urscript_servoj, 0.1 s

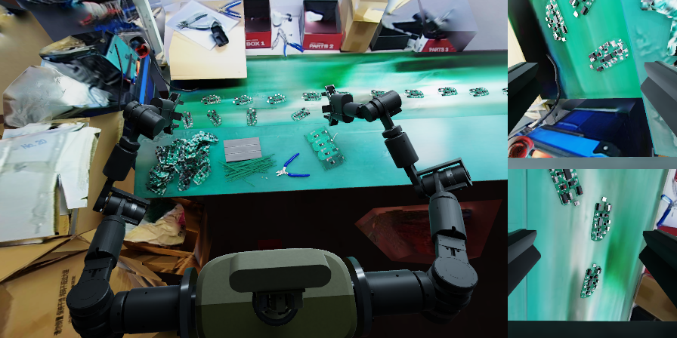R joints -30 66 52 -71 39 73 -75, 713 -288 118, 63 14 -77, 76 13 64, 76. L joints -142 -83 126 -78 -27 85 75, 694 290 137, 51 -19 -84, -78 29 -55, 76. Camera -8 44 1184, 40 -3 -92, -6 -100 0
servoj([-0.5167, 1.1604, 0.9010, -1.2330, 0.6891, 1.2754, -1.3017]) # right
rq_move(5) # right
servoj([-2.4813, -1.4483, 2.1910, -1.3534, -0.4637, 1.4797, 1.3144]) # left
rq_move(6) # left

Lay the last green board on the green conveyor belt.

servoj([-0.5123, 1.1577, 0.9022, -1.2363, 0.6919, 1.2843, -1.3007]) # right
rq_move(1) # right
servoj([-2.4905, -1.4517, 2.1907, -1.3483, -0.4674, 1.4910, 1.3091]) # left
rq_move(0) # left
